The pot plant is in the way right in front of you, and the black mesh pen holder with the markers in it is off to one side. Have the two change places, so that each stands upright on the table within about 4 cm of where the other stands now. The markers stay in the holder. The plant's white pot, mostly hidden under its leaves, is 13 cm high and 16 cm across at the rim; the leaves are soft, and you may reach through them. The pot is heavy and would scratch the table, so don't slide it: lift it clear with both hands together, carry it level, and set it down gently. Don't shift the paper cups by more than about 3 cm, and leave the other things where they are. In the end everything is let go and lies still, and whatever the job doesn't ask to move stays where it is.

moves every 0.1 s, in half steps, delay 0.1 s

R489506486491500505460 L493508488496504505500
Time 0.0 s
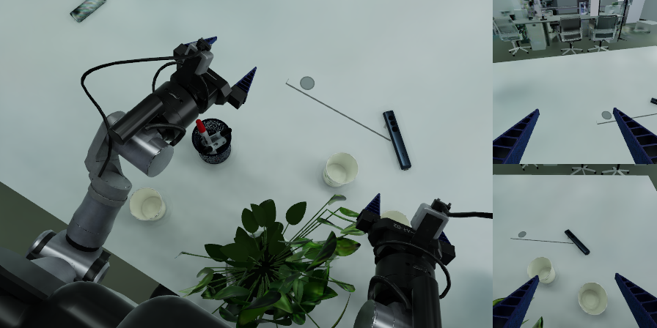C577 R576698278529558576593503462104e533695183 L496697356561525575578502437103e419695250

R479512473486500511460 L485516479490506511500
R473514463480500514460e548490494 L477522470486508515500
R468518454475500517474e560486492 L475524462485510518500e434482526
R467518452474498515486 L470526462485510518500e429478529
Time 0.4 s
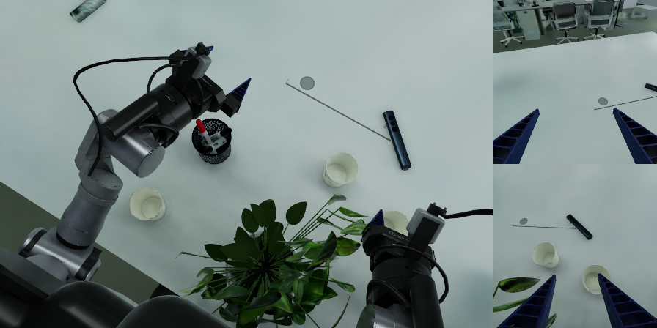C577 R570702270522571566592508461049e540692183 L491701350562538569574503433103e413694252

R465518453475498517500 L475528459486512520500
R467518452475500517500e630442452 L475528459484512519500
R469520449473498514500 L473526460483512518500
R466520451474498515500 L470526462485510518500
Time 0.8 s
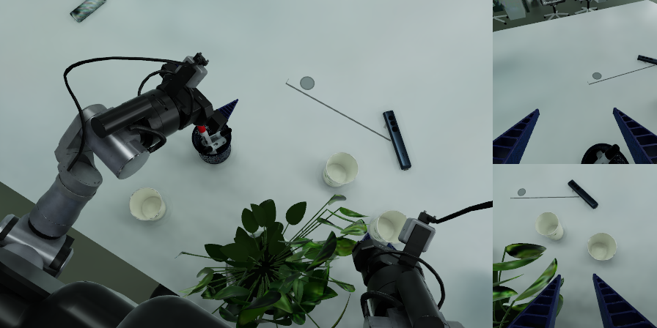C577 R562706260511584552590513459045e558684178 L486707341561554558567504426103e403690256

R466522451474500518500e571442485 L470526462485510518500
R470522450473498517500e559448490 L473526460484512519500
R468522451473498517500 L471526464484510519500
R467522452474500518500 L474524464485510518500
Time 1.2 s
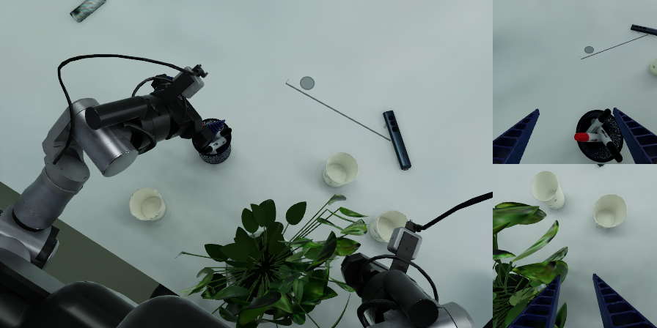C577 R554711250498594535588518457045e570674175 L480714333556569546560504420103e398687260

R467522450474500518500e527470495 L473524463485512518500
R472520454476500514500e525470494 L477522465487512517500
R476516463479500512500 L481520472489508513500
R478512471484500512500 L486516476490506511500
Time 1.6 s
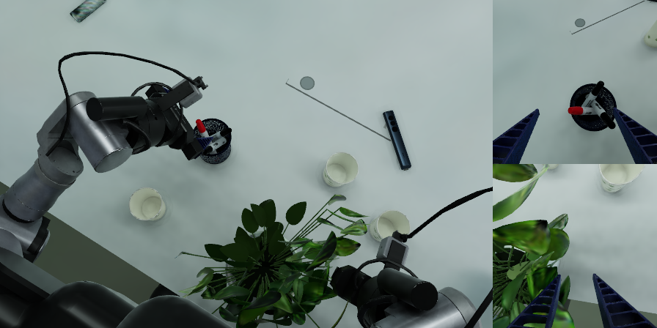C577 R548714240487597518586520453045e575669175 L475718325550579535554502416103e395684263

R490508483492500507500e519474493 L492510486495504508500
R489506486493500504500e525466492 L492508491496504505500
R491506482490500503500 L490510487494504506500
R489506486492500507500 L488510488495502508500
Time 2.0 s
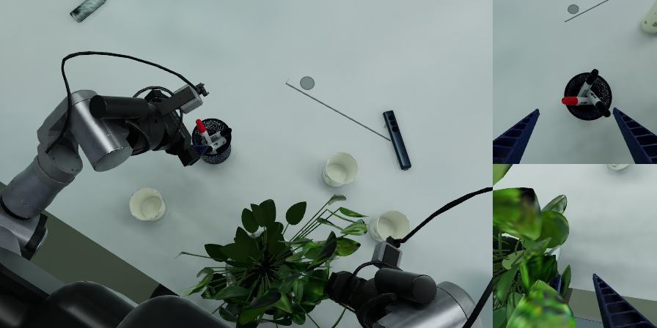C577 R545716237482598512585521452045e578665174 L473720323547583530552501414103e395683264

R492506486491500505500e519472496 L492508491496502505500
R493506488493500504500e524462497 L495506491496502505500
R497506490495500503500 L493506492496502505500
R494506490495500503500 L496506493498504504500
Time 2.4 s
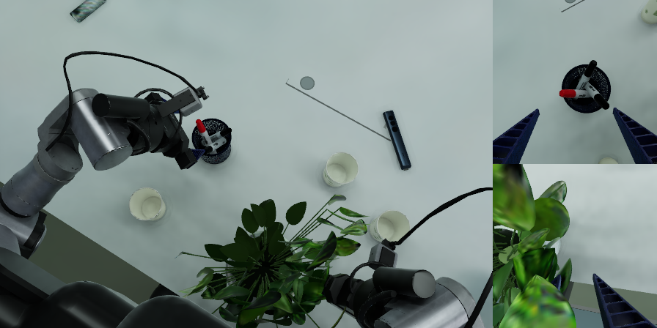C577 R543717234479597508584522451045e581661174 L471721321545585527550501414103e395682265

R494504490495500503500e516472500 L493506492496502505500
R495502491e521462499 L496506493
R502502496
Le493494504
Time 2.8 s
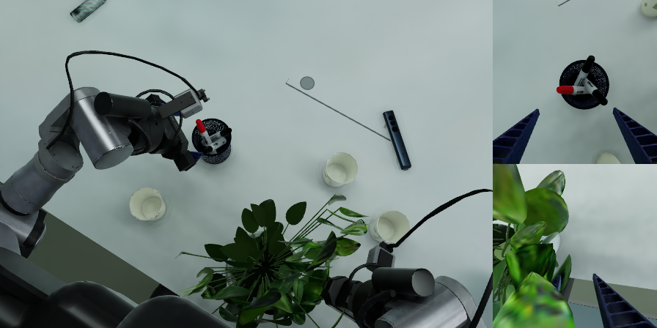C577 R543717233478597506584522451045e583657174 L471722320544586525549500413103e394682266

Le493494504
hold
hold
hold
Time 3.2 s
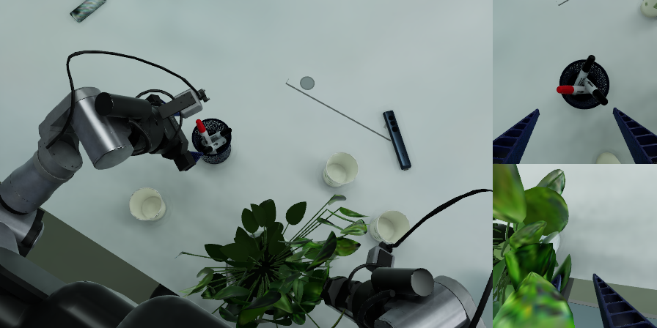C577 R542717233478597506584522451045e583657174 L471722320543587525550500413103e395682266

L513520490500492500500
L525538483500484500500
L532546483499488498500
L532546495499492498500
L524548504
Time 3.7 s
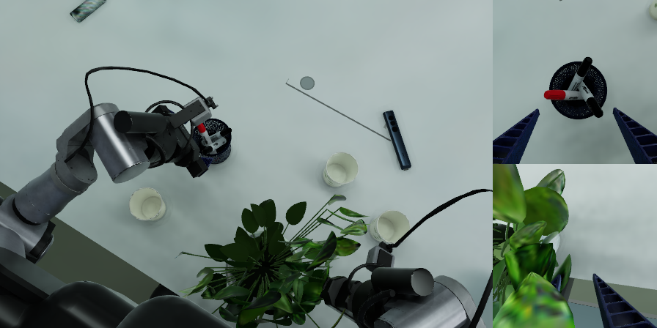C577 R542717233478597506584522451045e583657174 L476731318541587529558500418103e398686263

L520540509
L514530512
L509516506
L508512505
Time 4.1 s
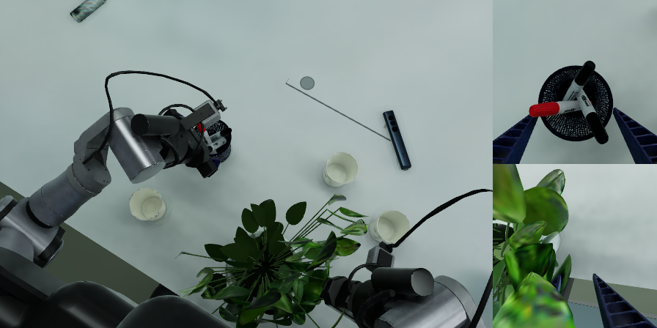C577 R542717233478597506584522451045e583657174 L479738319541587529558499419103e402687262

L509514506
L509516506
L509514506
L508512505
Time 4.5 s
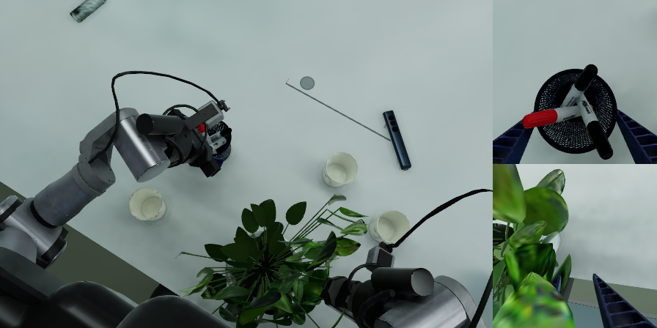C577 R542717233478597506584522451045e583657174 L480741321541587529558500419103e403688262

L508510505
L506510506
L505506504500500500460
L503502501500500500460
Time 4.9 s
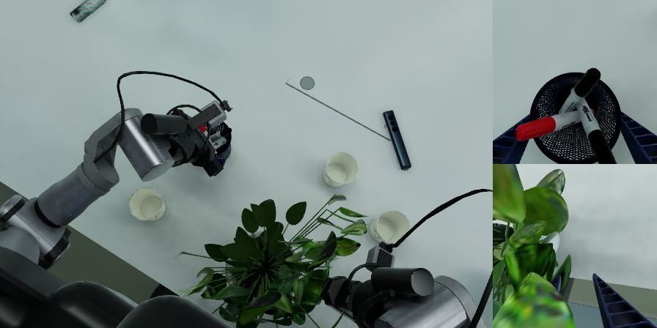C577 R542717233478597506584522451045e583657174 L481743321541587528558499419090e404688262

L501500502502500499460
L501500502502500499460
L500500500501500502460
L500500500501502502460
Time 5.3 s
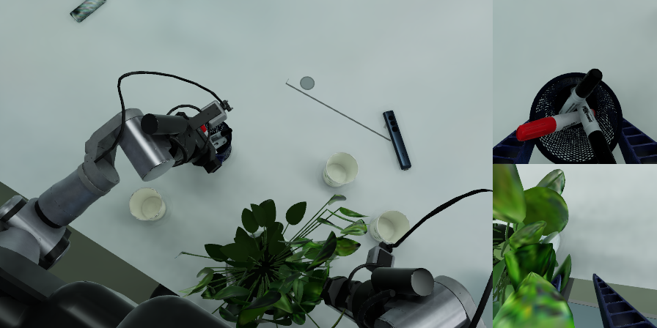C577 R542717233478597506584522451045e583657174 L482743321541587529558500419087e404688263

L500484500
L500466500
L528454509
L553454515503502498490
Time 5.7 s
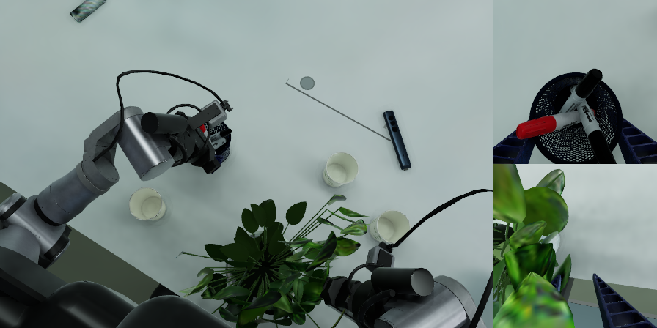C577 R542717233478597506584522451045e583657174 L482738321540587528558500418087e406688265

L569472514501506497490
L569492514
L569498514500506500490
L570498511502506499490
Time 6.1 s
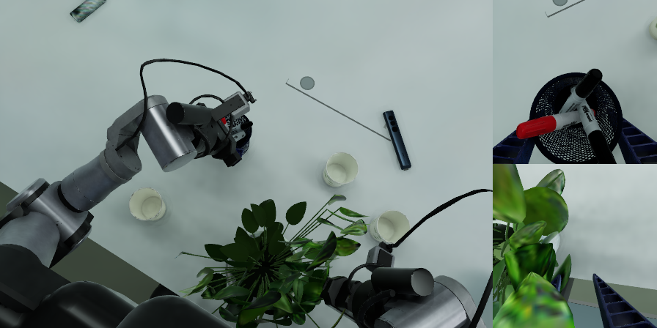C577 R542717233478597506584522451045e583657174 L497735323542587527555499416087e417687271

L569496514502504499490
L570498511500504500490
L569496514500504500490
L569496514502506499490
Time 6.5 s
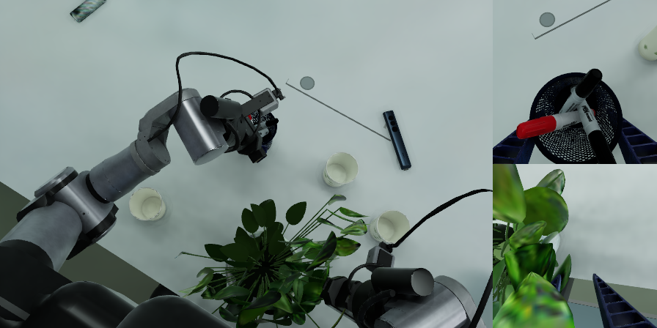C577 R542717233478597506584522451045e583657174 L511735326543587525552499415087e429685275

L568496515502506499490
L567498514
L569496514501504502490
L569496514501506502490e554462528
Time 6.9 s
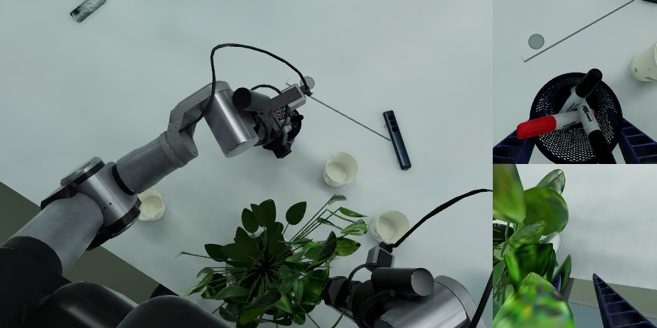C577 R542717233478597506584522451045e583657174 L524736328543587524549499413087e440681279

L541496510e526470524
L530502510502502499490
L537506511
L544502506500504500490
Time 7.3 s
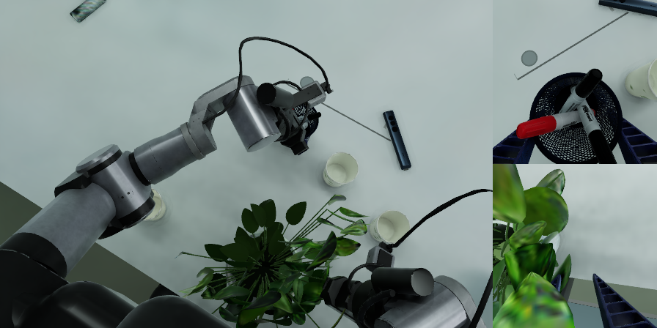C577 R542717233478597506584522451045e583657174 L533736330544587523547499412087e447676282

L525500506
L508510505e503486512
L505518501e497490511
L500518504
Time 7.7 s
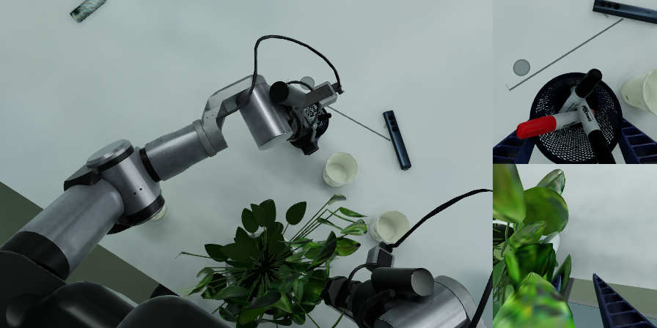C577 R542717233478597506584522451045e583657174 L536739330544587522546499411087e451673283

L502512503
L505510501
L505512501
L505510501
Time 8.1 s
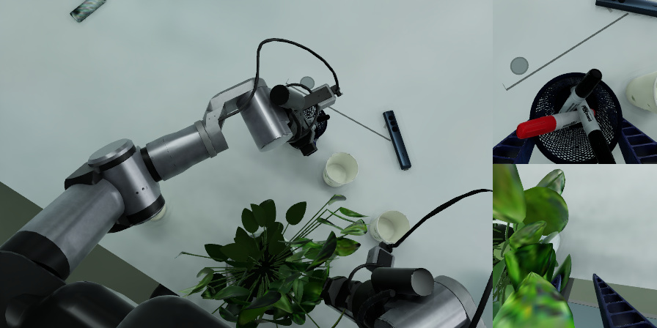C577 R542717233478597506584522451045e583657174 L537742330544587522546499411087e451672284

L504510502e499490510
L504502502e497490511
L496500505
hold
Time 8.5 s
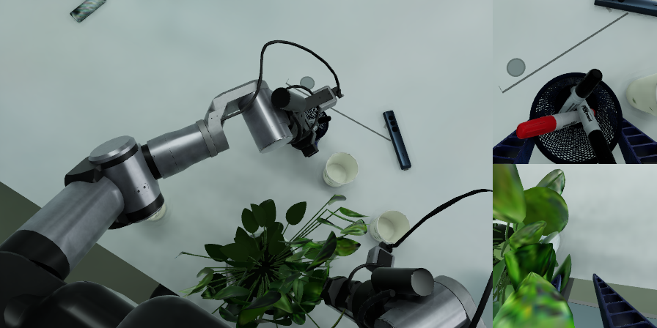C577 R542717233478597506584522451045e583657174 L538743330545587522546499411087e452671284

hold
L497500502500500500517
L497498502500500500517
Re510476501 L496492500500500500514
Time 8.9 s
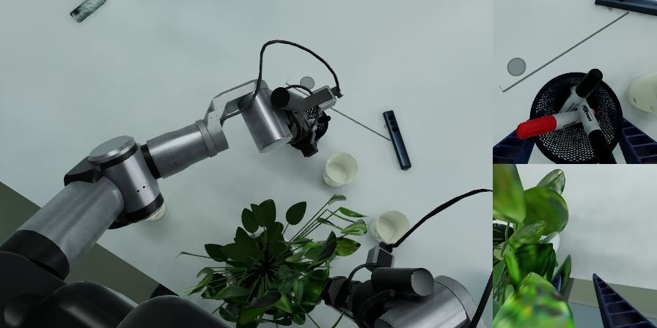C577 R542717233478597506584522451045e583656174 L537743331544587523546500411101e451672284

Re514470501 L498484497
L485464490
L473446486
L470436485e450498521
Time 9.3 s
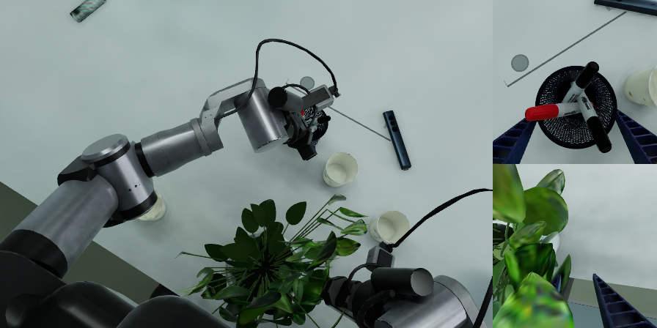C577 R542717233478597506584522451045e584653174 L533737329544587522546500411103e446672286

L473434482e454494521
Re510474501 L473436482
Re510474501 L485458486
R501500497502500503500 L478472478496496498460
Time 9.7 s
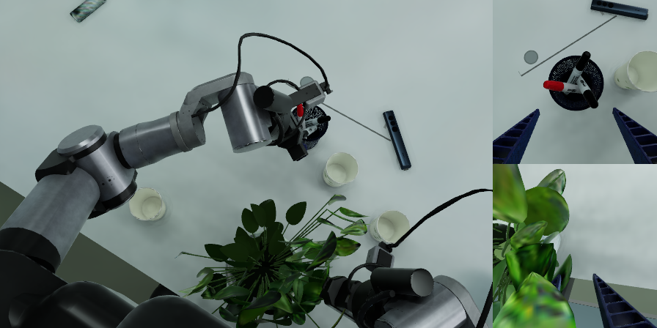C577 R543717233478597506584522451045e585651173 L528725326544587523546500411103e437672289

R498500497504502507500 L460474461490492499460
R501500495507504508500 L456480454489490497460
R498500497510502508500 L458488450488490496474
R498500497510502508500 L456494447485490498487
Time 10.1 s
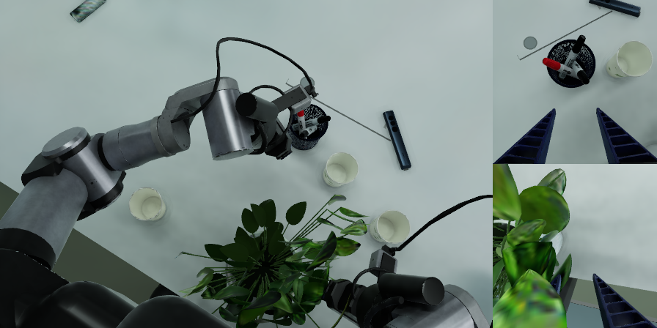C577 R542718232473596511582528451045e585649168 L519722316544588519552492415048e430674288

R498500497511502510500 L457492451485490498500
R500500496511502510500 L458494450486490497500
R497500495510502508500 L456494450486490497500
R498500497510502508500 L456494450486490497500
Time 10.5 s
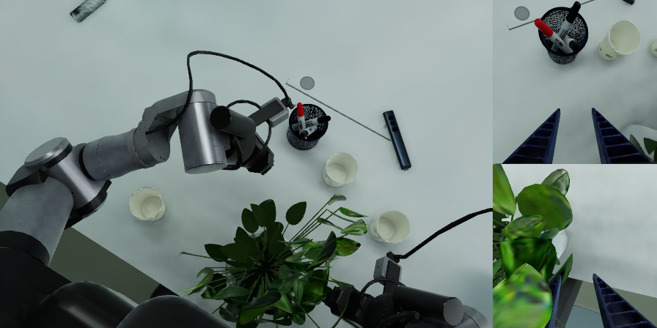C577 R542718232467593518579537452045e584647161 L510721306544589512559482421045e422678284

R498498497508500509500 L457494451486488497500
R500500496508502509500 L457494449486488497500
R499500498510504508500 L456494450486490497500e447496490
R500500496510504508500 L456494450485490498500e442490493
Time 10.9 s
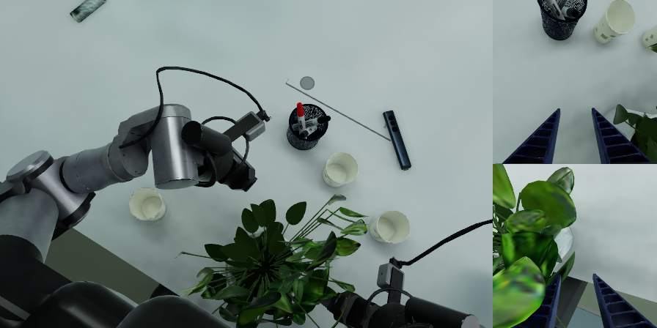C577 R542718231462589524576545454045e582645155 L500720295545589506565472429045e413680280

R499498498510502508500 L455494452486490497500
R501500497510502508500 L457494449486490497500
R502500499510502508500 L456496450485490498500
R501500497510504508500 L456494450486490497500e444486480
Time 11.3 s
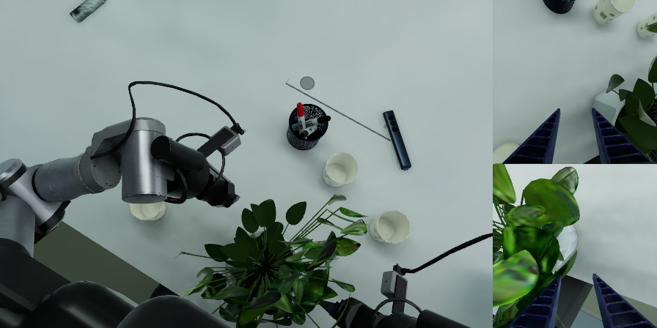C577 R541718230457585530573553457045e580643150 L491720284546589500570464438045e402680276

R500500500510504508500 L455494452487488498500e438480482
R502500499506502506500 L474496472493494500500
R501498502506502506500 L478496476492496498500
R499498503506502506500 L474496469492494498500
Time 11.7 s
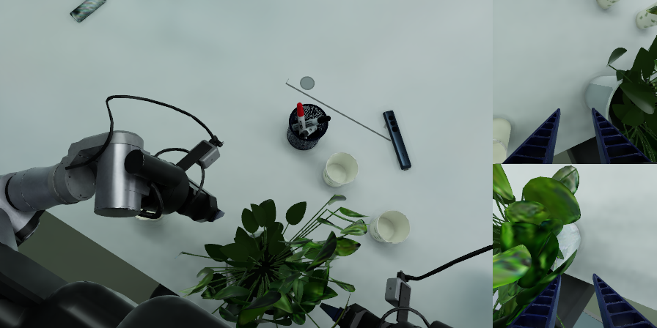C577 R541718229453581534570558458045e578643146 L484719277547588496573459445045e393678272

R499500503506502506500 L472498470492492498500
R500498504 L485496483496496498500e475486494
R500498504504502502500 L487496487497496499500e478484499
R500498504 L487498482496498500500
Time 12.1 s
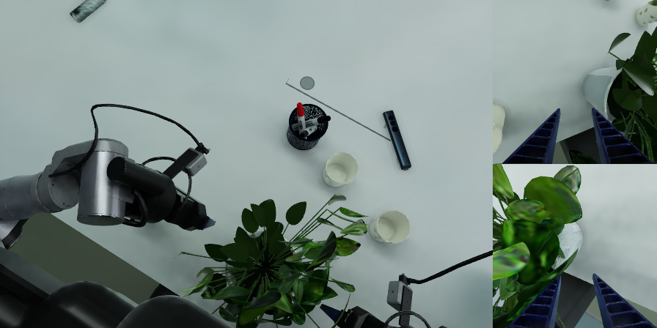C577 R541718229451579537568561459045e577644144 L480718273548588494575456450045e388676268

R499500503504502502500 L487498482495498499500
R499498505e493506492 L489496490
R500500500504500502500e493508492 L492498491497498499500
L492498491
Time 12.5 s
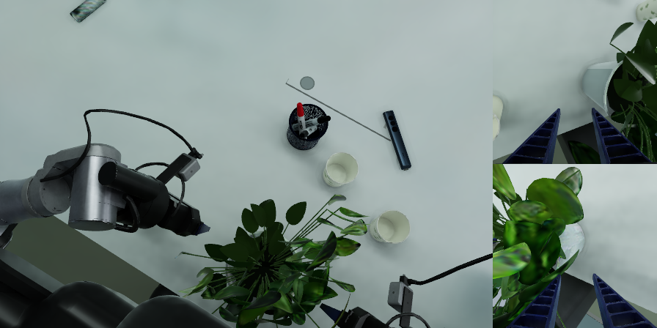C577 R541718229450578538567563461045e576644143 L478718270548587492575454453045e385675266

L492498491497498499500
R499500498504502502500 L492496491497496499500
L494496494
L498498497
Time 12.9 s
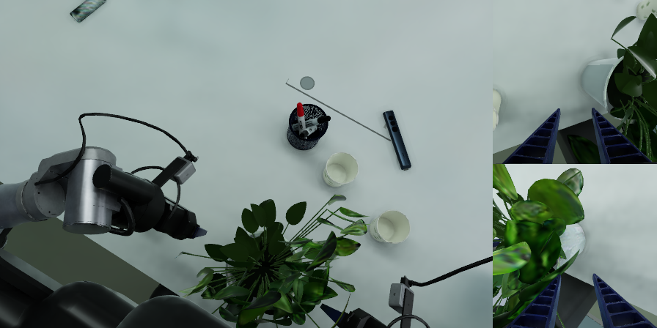C577 R541718229450577540566564460045e575644142 L476718268548587492576453455045e383675265

hold
hold
hold
hold
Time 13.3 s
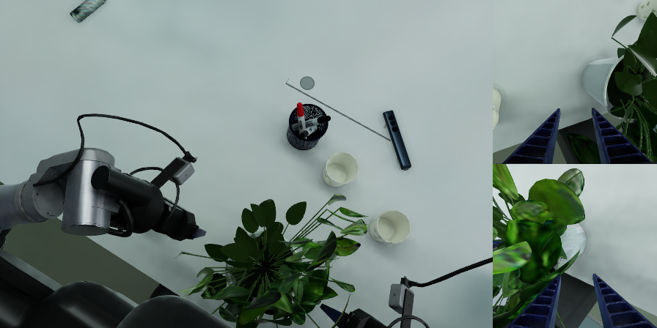C577 R541718229450577540566564461045e575645142 L476718268548587492576453455045e383675264

hold
hold
R481504511 L521504488496502500500
R462510523 L543510474492504502500
R450510526 L553512468493504504500
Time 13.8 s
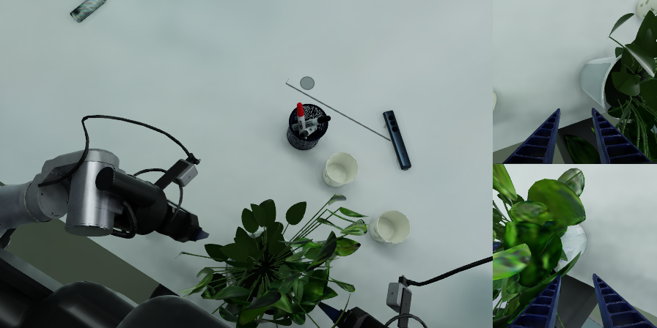C577 R538719231450577541566564460045e575647143 L480719265548587489576453456045e387677266

R450510526 L552514466495506503500
R469506514 L532508479497504502500
R472510512 L524512486497502502500e524500521
R473516514 L527518483e527500521
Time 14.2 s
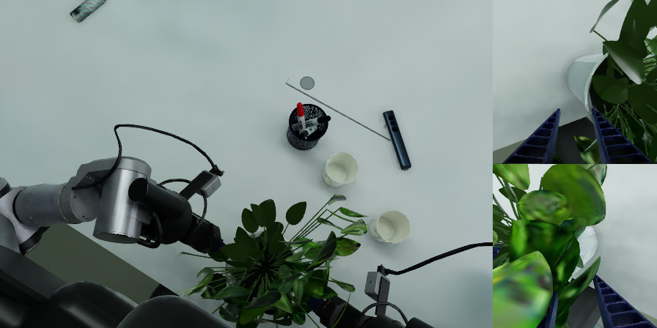C577 R531721235450577540566564460045e576652147 L488721260546587485576452456045e397682269

R469514514 L526520485498504504500
R484508508 L516510488
R489510504500498500482 L510512494498500501481
R490516506500498500482 L509518495500500500481
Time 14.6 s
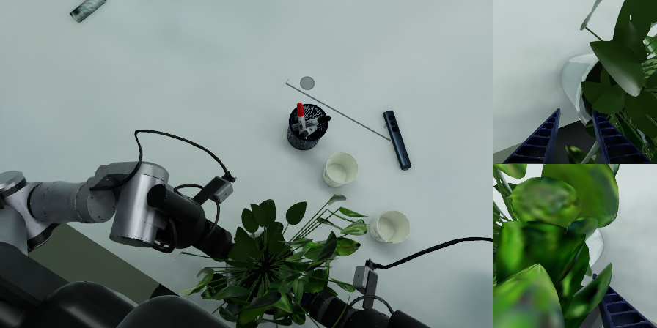C577 R527724237450576541566564461037e575656149 L492724258545588484576453455037e401682271

R490518503498500501490 L508518493500500500489
R492514502 L506514494
R494512501 L506512494e501498506
R494510501 L505512497e502496508
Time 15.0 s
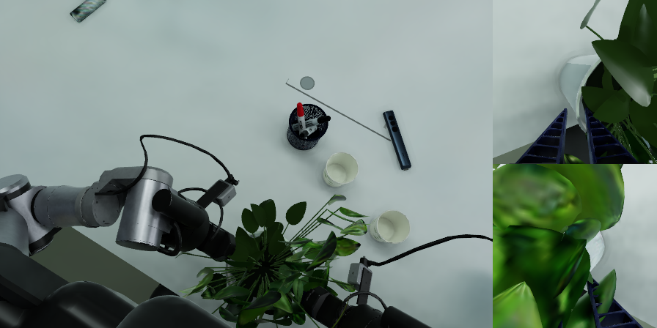C577 R525727238449576540566564461027e574659150 L494727257546588484576452455027e401683270

R494512501 L503512498
R495512503 L505512497
R497508502 L505508497
L502504499
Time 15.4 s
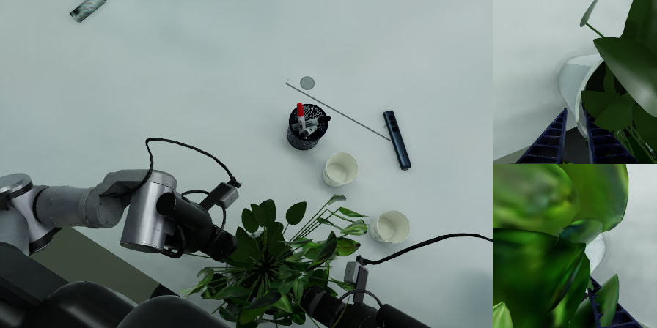C577 R525729239449576540566564461027e573660151 L495729256545588484576453455027e402683271

hold
hold
hold
R499502498500500500473 L500502500500500500474
R500502500500500500473 L500502500500500500474
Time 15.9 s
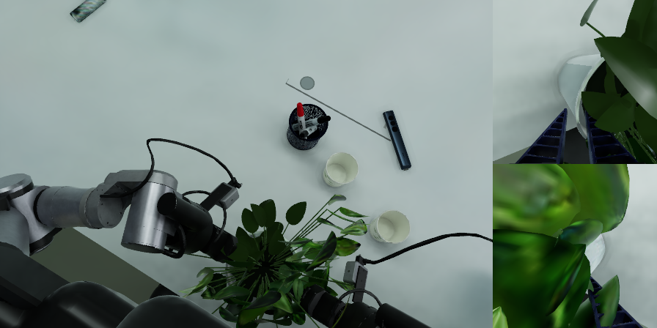C577 R524729239449576540566564461013e573660151 L495729256545588484576453455013e402683271

R500502500500500500487 L500502500498500501487
R497500499500500500491 L498502501498500501494
R497500499500500500491 L498502501500500500494
R498500501500498500491 L498502501501500502494
